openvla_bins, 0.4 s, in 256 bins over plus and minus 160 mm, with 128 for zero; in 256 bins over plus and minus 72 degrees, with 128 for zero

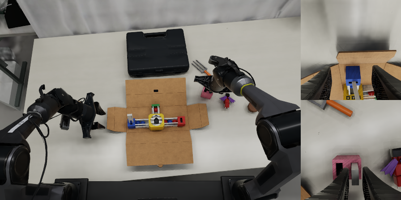R 250 -48 870, 10 15 98, 95 28 -14, 16. L -184 76 820, 44 34 83, -4 -92 39, 48. Camera 868, -2 -39 -92

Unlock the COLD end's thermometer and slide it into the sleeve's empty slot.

78 142 108 122 115 91 46 128 128 128 128 128 128 124
